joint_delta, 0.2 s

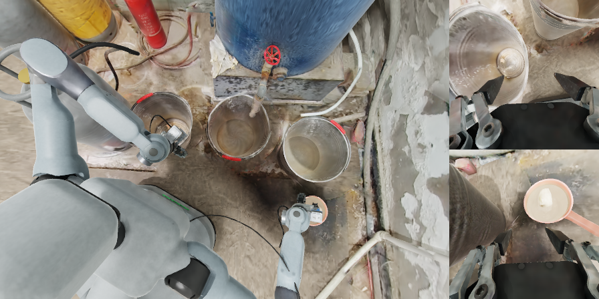R joints -91 22 30 97 127 -2 47, 361 -576 203, 35 -27 -90, -87 -45 -20, 71. L joints 136 58 -86 -134 -159 -1 -72, 298 107 370, 24 10 -96, -24 -96 -16, 101. Camera 225 -186 1325, 16 9 -98, 49 -87 0

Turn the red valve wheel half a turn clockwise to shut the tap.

R451530525629432594533501 L500500500500500500500501
